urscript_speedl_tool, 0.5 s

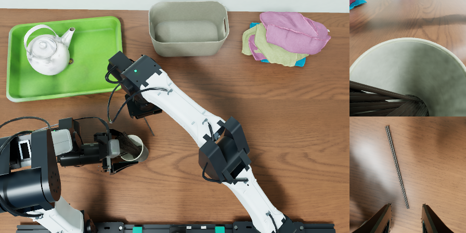R -53 827 300, 1 100 1, 96 -2 28, 25. L -94 838 186, 96 23 14, 14 0 -99, 66. Camera 904, 3 94 33, 100 -3 0

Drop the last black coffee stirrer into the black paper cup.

speedl(in_tool([0.000, 0.000, -0.002, 0.00, 0.00, 0.00]), a=5) # right
rq_move(181) # right
speedl(in_tool([0.000, 0.000, 0.000, 0.00, 0.00, 0.00]), a=5) # left
rq_move(72) # left
